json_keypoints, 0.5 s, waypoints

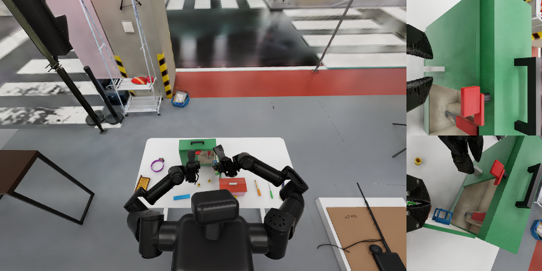R 460 -29 212, 50 28 -82, 49 -87 0, 0. L 523 122 140, 71 4 -71, 5 -100 -1, 29. Camera -114 14 1263, 62 3 -79, 2 -100 -2
{"right": {"points": [399.5, -62.4, 310.5, 454.9, -20.5, 212.2, 464.6, -38.0, 212.2]}, "left": {"points": [437.7, 117.7, 224.8, 523.7, 98.1, 139.9, 521.3, 146.9, 140.2]}}

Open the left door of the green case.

{"right": {"points": [422.0, -136.8, 309.9, 477.4, -95.6, 211.3, 487.0, -113.2, 211.3]}, "left": {"points": [450.7, 118.5, 211.8, 536.1, 110.6, 126.8, 534.8, 136.2, 127.0]}}
